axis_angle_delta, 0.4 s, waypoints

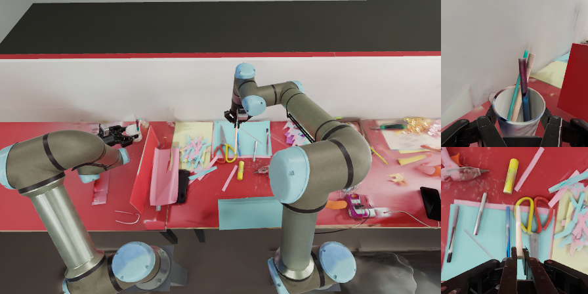R 593 -30 156, -3 6 -100, -7 100 6, 11. L 622 500 58, 62 -67 -40, -73 -68 0, 67. Camera -86 38 1041, 53 1 -85, 0 -100 -1

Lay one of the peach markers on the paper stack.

right position: -2.3 -3.7 -0.1; rotation: -0.63 0.67 -0.40 5.7; gripper: 0.0
left position: 0.0 0.0 0.0; gripper: 2.7
